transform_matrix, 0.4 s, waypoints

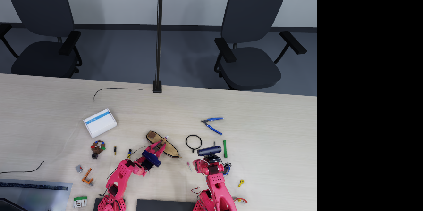R 158 -146 95, 46 11 -88, 23 -97 0, 18. L 245 -3 50, 80 -59 -9, 59 81 0, 18. Camera -105 24 878, 57 0 -82, 4 -100 3
right matrix: 0.857 0.230 0.461 0.158 0.204 -0.973 0.106 -0.146 0.473 0.004 -0.881 0.095; gripper: 0.018
left matrix: -0.078 0.590 0.804 0.245 0.054 0.807 -0.587 -0.003 -0.996 -0.002 -0.095 0.050; gripper: 0.018

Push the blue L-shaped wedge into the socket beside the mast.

right matrix: 0.856 0.231 0.462 0.158 0.205 -0.973 0.107 -0.146 0.475 0.003 -0.880 0.095
left matrix: -0.046 0.590 0.806 0.248 0.030 0.807 -0.589 -0.005 -0.999 -0.003 -0.054 0.060; gripper: 0.017
